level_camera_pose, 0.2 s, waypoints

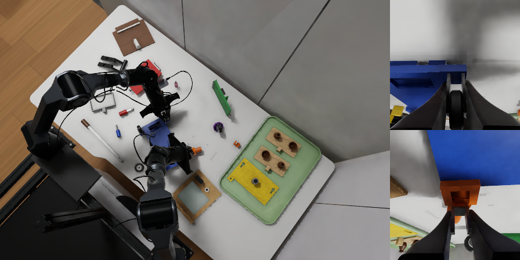R -24 1142 165, 47 86 22, -44 1 90, 20. L -121 1152 307, 24 86 -45, 87 1 50, 19. Camera 1191, 0 98 22, 100 0 0
R494785291547586522456501590020 L470788327524586455587501550019

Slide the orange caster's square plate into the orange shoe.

R490787290544587522453501588000 L473785331531586460582497557000
